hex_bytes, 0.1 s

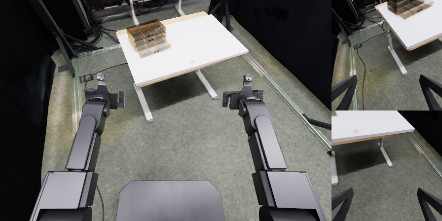R 311 517 385, 12 55 83, 99 -15 -4, 99. L -244 511 388, -8 53 84, 99 15 0, 99. Base. Camera 689, 0 86 50, 100 0 0

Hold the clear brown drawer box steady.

80080080080080080001C80080080080080080001E8407FB809
